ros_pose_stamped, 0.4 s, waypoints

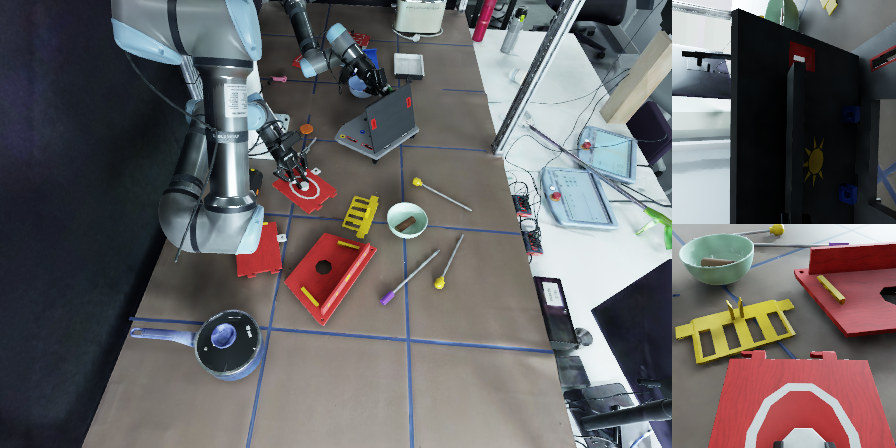R 238 -311 81, 54 -42 -73, -62 -79 0, 30. L 519 49 191, 68 -61 -42, -31 28 -91, 8. Camera 404 -1125 1024, -3 57 -82, 100 7 1
right_pose: {position: {x: 0.2379, y: -0.3107, z: 0.0814}, orientation: {x: 0.879, y: -0.303, z: 0.348, w: 0.119}}
right_gripper: {position: 0.0301}
left_pose: {position: {x: 0.5187, y: 0.0490, z: 0.1910}, orientation: {x: -0.342, y: 0.768, z: -0.494, w: 0.221}}
left_gripper: {position: 0.0084}

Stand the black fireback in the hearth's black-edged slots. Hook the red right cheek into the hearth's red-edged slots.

right_pose: {position: {x: 0.2379, y: -0.3106, z: 0.0815}, orientation: {x: 0.879, y: -0.303, z: 0.348, w: 0.119}}
right_gripper: {position: 0.0000}
left_pose: {position: {x: 0.5340, y: 0.0339, z: 0.2025}, orientation: {x: -0.357, y: 0.805, z: -0.431, w: 0.196}}
left_gripper: {position: 0.0004}
